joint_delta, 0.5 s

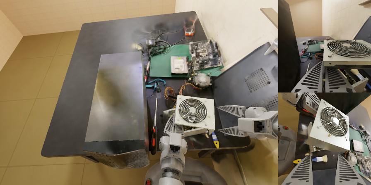R joints 76 12 172 -123 90 37 -6, 531 -72 163, 42 42 -81, 87 5 48, 81. L joints 98 3 15 -144 3 44 8, 535 117 142, 95 -10 -30, -11 -99 0, 4. Camera 258 188 768, 54 14 -83, 10 -99 -10

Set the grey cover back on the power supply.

R496502496488528521496501 L500500500500500497500496
